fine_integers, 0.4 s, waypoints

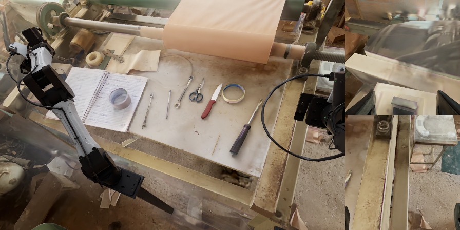R 328 -257 197, 73 0 -68, 1 -100 1, 98. L 290 918 160, -31 88 -36, 94 33 -2, 57. Camera -51 -98 700, 42 36 -83, 37 -91 -21
32786,-25671,19658,28750,178,12506,9764,28953,91842,16000,-11846,-16427,-7918,5738

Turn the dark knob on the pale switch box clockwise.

32775,-25666,19647,28754,174,12492,9820,28630,93218,13152,-11914,-16481,-7765,5842
